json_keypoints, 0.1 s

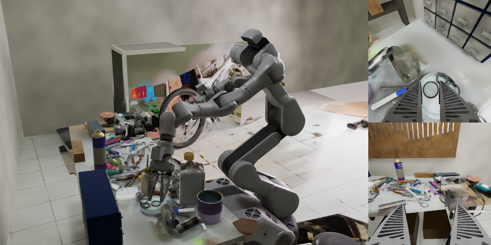R 335 -265 180, 92 -2 -38, -2 -100 0, 119. L 702 458 62, 34 45 -83, 78 -63 -3, 42. Camera 1030 1679 855, -33 -88 -34, -94 35 0
{"right": {"points": [224.0, -263.1, 225.5, 336.2, -195.9, 179.7, 333.5, -334.4, 179.3]}, "left": {"points": [661.2, 404.0, 160.7, 725.8, 438.9, 60.8, 677.4, 478.0, 62.6]}}

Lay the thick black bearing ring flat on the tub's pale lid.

{"left": {"points": [658.7, 397.4, 182.1, 726.7, 433.9, 85.0, 678.1, 473.9, 86.4]}}
